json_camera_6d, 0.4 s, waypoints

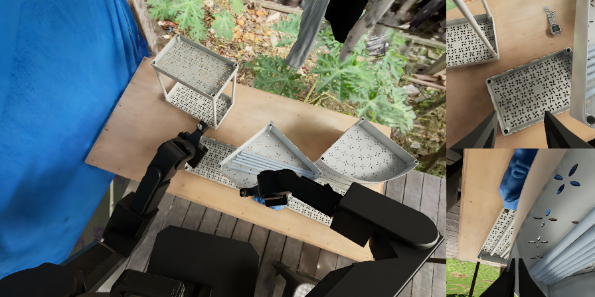R 184 144 829, 36 27 89, -9 -94 32, 3. L -73 -11 827, 38 -18 91, 75 64 -19, 45. Camera 1026, -1 -34 -94
{"right": {"position": [0.184, 0.144, 0.829], "rotation": [-0.930, 0.190, 0.316, -0.085, -0.945, 0.317], "gripper": 0.003}, "left": {"position": [-0.073, -0.011, 0.827], "rotation": [0.544, -0.748, -0.380, 0.746, 0.639, -0.188], "gripper": 0.045}}

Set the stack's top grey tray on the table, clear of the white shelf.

{"right": {"position": [0.143, 0.149, 0.841], "rotation": [-0.928, 0.212, 0.305, -0.111, -0.942, 0.317], "gripper": 0.000}, "left": {"position": [-0.030, -0.014, 0.835], "rotation": [0.607, -0.723, -0.330, 0.689, 0.685, -0.236], "gripper": 0.045}}
